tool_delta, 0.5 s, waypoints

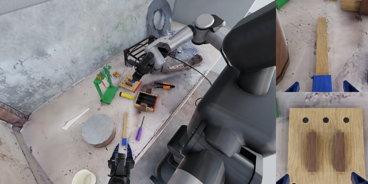R -30 662 574, -43 87 22, 47 1 88, 64. L -77 694 134, 0 34 94, 100 0 0, 45. Camera 750, 0 82 57, 100 0 0

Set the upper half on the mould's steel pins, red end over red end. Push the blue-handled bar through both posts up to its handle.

R509509517497502502501 L500500500500500500501
